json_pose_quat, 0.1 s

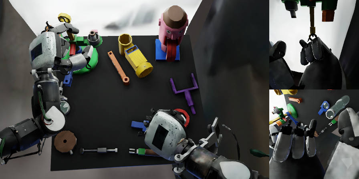R 309 -111 144, -2 1 -100, -58 -81 0, 62, tips 40 109 64, 43 22 71, 24 70 -1, 38 69 -17, 50 68 -32. L 548 123 227, 60 -78 -18, 80 56 24, 42, tips 22 -101 77, 22 -31 79, 20 -72 15, 37 -71 4, 53 -69 -8. Camera 150 -3 854, 37 -2 -93, -3 -100 0
{"right": {"position": [0.309, -0.111, 0.144], "rotation": [0.003, -0.952, 0.306, 0.011], "gripper": 0.062, "thumb": [0.040, 0.109, 0.064], "index": [0.043, 0.022, 0.071], "middle": [0.024, 0.070, -0.001], "ring": [0.038, 0.069, -0.017], "little": [0.050, 0.068, -0.032]}, "left": {"position": [0.548, 0.123, 0.227], "rotation": [0.603, 0.421, 0.644, -0.211], "gripper": 0.042, "thumb": [0.022, -0.101, 0.077], "index": [0.022, -0.031, 0.079], "middle": [0.020, -0.072, 0.015], "ring": [0.037, -0.071, 0.004], "little": [0.053, -0.069, -0.008]}}

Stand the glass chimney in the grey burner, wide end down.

{"right": {"position": [0.312, -0.114, 0.132], "rotation": [-0.011, -0.955, 0.297, -0.002], "gripper": 0.045, "thumb": [0.041, 0.103, 0.063], "index": [0.043, 0.029, 0.070]}, "left": {"position": [0.548, 0.120, 0.226], "rotation": [0.603, 0.421, 0.644, -0.210], "gripper": 0.049, "index": [0.022, -0.032, 0.079]}}
